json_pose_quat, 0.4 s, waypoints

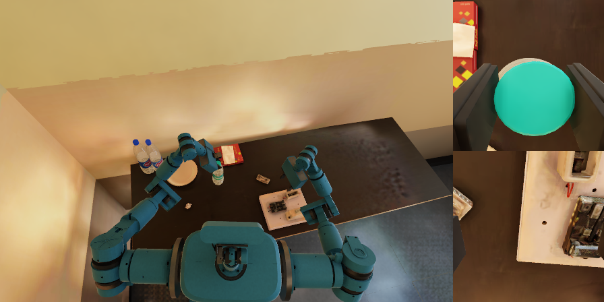R 462 -293 146, -6 16 -98, -93 -36 -1, 71. L 508 69 256, 12 -43 -89, -97 -25 -1, 34. Camera -113 15 1344, 54 1 -84, 3 -100 0
{"right": {"position": [0.462, -0.293, 0.146], "rotation": [0.052, -0.821, 0.564, 0.070], "gripper": 0.071}, "left": {"position": [0.508, 0.069, 0.256], "rotation": [0.137, 0.767, -0.599, 0.186], "gripper": 0.034}}

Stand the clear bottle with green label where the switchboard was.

{"right": {"position": [0.463, -0.293, 0.147], "gripper": 0.072}, "left": {"position": [0.368, -0.001, 0.232], "rotation": [0.187, 0.593, -0.769, 0.149], "gripper": 0.000}}
